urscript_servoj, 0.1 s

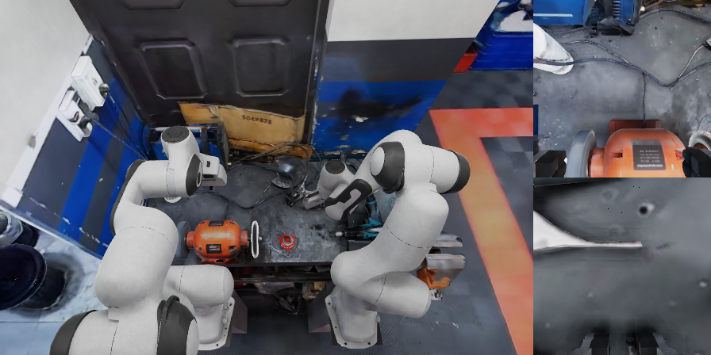R joints -24 29 20 -146 -54 167 71, 403 -206 13, -1 0 -100, 38 -92 0, 18. L joints 1 -39 0 -160 1 120 46, 322 267 319, -1 2 -100, 0 -100 -2, 78. Camera -143 24 1181, 50 1 -87, -1 -100 -2
servoj([-0.4149, 0.5142, 0.3578, -2.5413, -0.9486, 2.9230, 1.2332]) # right
rq_move(198) # right
servoj([0.0190, -0.6868, -0.0060, -2.7847, 0.0153, 2.0871, 0.7964]) # left
rq_move(0) # left

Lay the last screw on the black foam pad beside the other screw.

servoj([-0.4207, 0.5015, 0.3598, -2.5436, -0.9599, 2.9316, 1.2157]) # right
rq_move(199) # right
